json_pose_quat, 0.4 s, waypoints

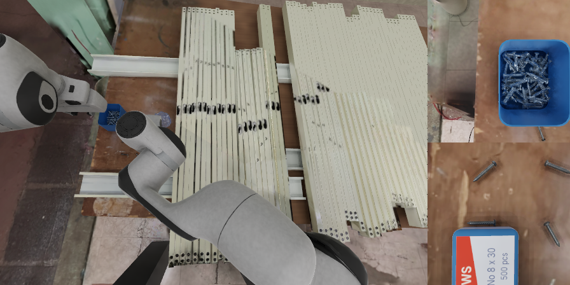R 589 181 80, 4 1 -100, 100 -1 4, 77. L 697 417 169, 0 0 -100, 0 -100 0, 40. Camera 427 31 741, 27 -10 -96, -3 -100 9
{"right": {"position": [0.589, 0.181, 0.080], "rotation": [0.011, 0.709, 0.705, 0.015], "gripper": 0.077}, "left": {"position": [0.697, 0.417, 0.169], "rotation": [0.000, 1.000, 0.000, -0.002], "gripper": 0.040}}

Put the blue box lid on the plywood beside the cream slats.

{"right": {"position": [0.557, 0.135, 0.161], "rotation": [-0.003, 0.711, 0.703, 0.001], "gripper": 0.078}, "left": {"position": [0.697, 0.417, 0.168], "gripper": 0.042}}
